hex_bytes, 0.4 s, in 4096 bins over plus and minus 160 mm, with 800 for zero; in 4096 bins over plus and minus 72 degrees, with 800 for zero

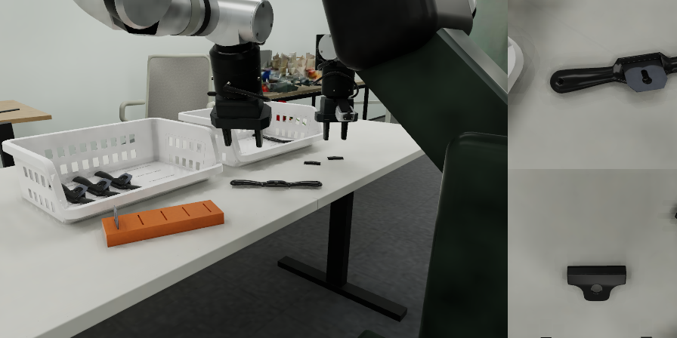R 230 244 1102, 0 100 0, -100 0 -8, 39. L -22 180 779, 7 93 37, 98 0 -18, 52. Camera 307, 0 30 95, 100 0 0

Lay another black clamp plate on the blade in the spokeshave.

7F480C98B8008008008CA8008008008008008006A0
